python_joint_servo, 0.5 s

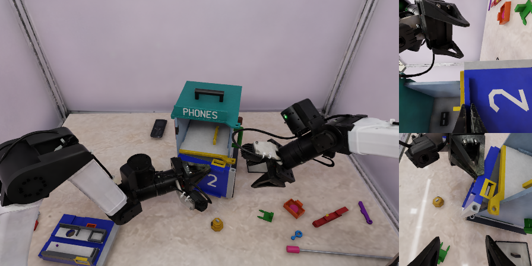R joints 32 85 59 -31 -31 -55, 266 -136 148, 12 68 -72, 98 3 19, 59. L joints -47 119 44 76 21 90, 294 -11 137, 36 -93 0, 0 0 -100, 7. Camera -174 19 664, 76 -2 -65, -2 -100 0
right.servo_j([0.550, 1.489, 1.031, -0.539, -0.543, -0.965])
right.gripper.move(0.059)
left.servo_j([-0.823, 2.078, 0.769, 1.322, 0.374, 1.574])
left.gripper.move(0.007)

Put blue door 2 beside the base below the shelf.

right.gripper.move(0.060)
left.servo_j([-0.828, 2.076, 0.761, 1.330, 0.303, 1.576])
left.gripper.move(0.006)
